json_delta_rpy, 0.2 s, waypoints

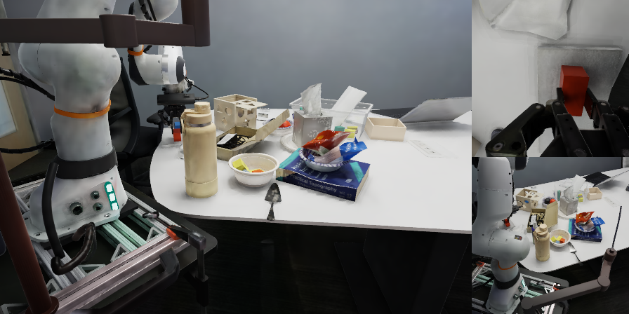R 460 291 54, 8 10 -99, -79 61 0, 29. Camera -233 -663 442, 68 62 -40, 67 -74 0

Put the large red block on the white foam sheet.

{"arm": {"rotation": {"roll": 0.1, "pitch": 0.0, "yaw": 0.1}, "grip": 0.52}}
